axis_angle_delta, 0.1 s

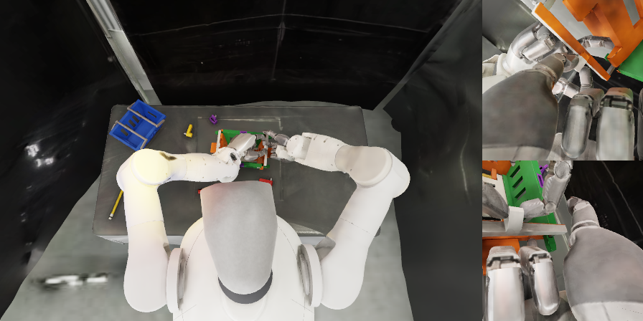R 507 -111 115, 44 86 -25, 24 16 96, 68, tips -58 -55 201, -55 -137 201, -25 -77 96, -5 -80 91, 13 -87 82. L 467 -104 131, 7 -73 -68, 100 4 6, 9, tips -40 86 191, -41 104 192, -25 77 98, -4 79 93, 14 85 83. Camera 47 2 1210, 32 -1 -95, -3 -100 0

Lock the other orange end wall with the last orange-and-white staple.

right gripper: 7.1; thumb: 0.0 0.0 0.0; index: 0.0 0.0 0.0
left position: 0.1 0.0 0.1; rotation: -0.59 -0.79 0.18 0.1; gripper: 0.0; thumb: 0.0 0.0 0.0; index: 0.0 0.0 0.0
